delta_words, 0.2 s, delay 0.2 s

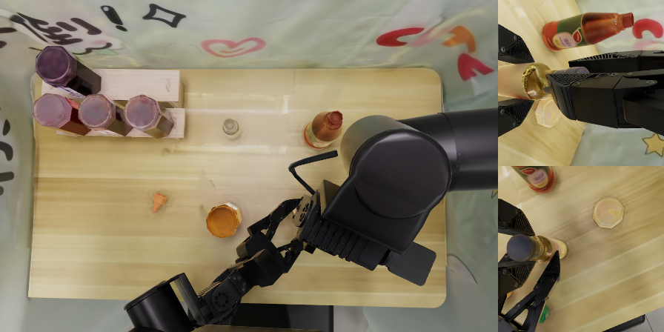R 91 615 -45, -1 100 1, -43 0 -90, 31. L 89 690 -50, 68 48 56, 63 0 -77, 44. Camera 785, -4 100 7, 100 4 0

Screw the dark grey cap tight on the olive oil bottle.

R left 1 down 1 away 1 cw 8 close 31 L close 44
